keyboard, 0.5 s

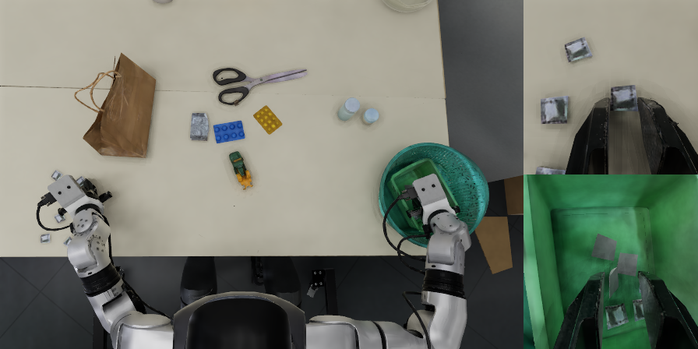R 418 801 86, 11 85 52, 88 -32 34, 22. L -361 845 113, -43 64 63, 82 0 57, 19. Camera 855, 6 98 17, 100 -6 0

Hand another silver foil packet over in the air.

R> a3 r31 i2 q1 j2 L> d23 r42 i3 e4 j1 x13
